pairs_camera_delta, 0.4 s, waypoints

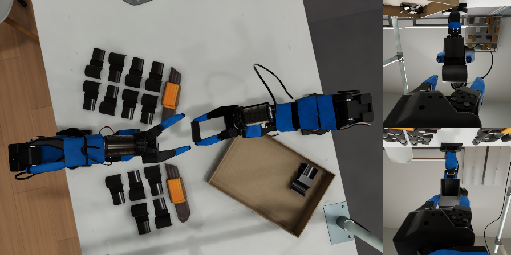R 16 4 559, -99 10 11, 10 99 0, 40. L -14 23 534, 100 -8 2, -8 -100 1, 57. Camera 710, -1 -2 -100

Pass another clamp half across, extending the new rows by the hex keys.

R: position x=+0 y=+0 z=+0 grip=-22 | L: position x=+17 y=-8 z=-2 rotation rx=+0.1 ry=+0.7 rz=-1.4 grip=-22
